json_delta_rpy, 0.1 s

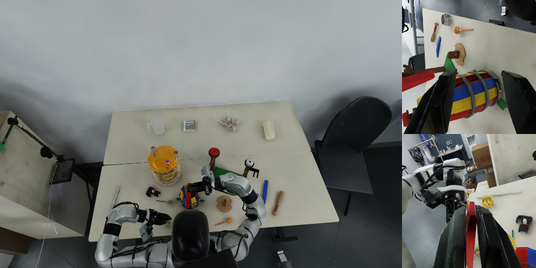R 231 18 275, -12 99 -6, 93 9 -35, 7. L 144 122 146, -6 -83 -56, -10 56 -82, 41. Camera -106 -13 1159, 57 -3 -82, -5 -100 0

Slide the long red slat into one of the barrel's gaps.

{"right": {"position": {"x": -0.1, "y": 0.0, "z": 0.0}, "rotation": {"roll": -1.0, "pitch": -3.3, "yaw": -1.5}, "grip": 0.00}, "left": {"position": {"x": -2.5, "y": 4.8, "z": -9.9}, "rotation": {"roll": 0.8, "pitch": 3.1, "yaw": 2.2}, "grip": 0.53}}
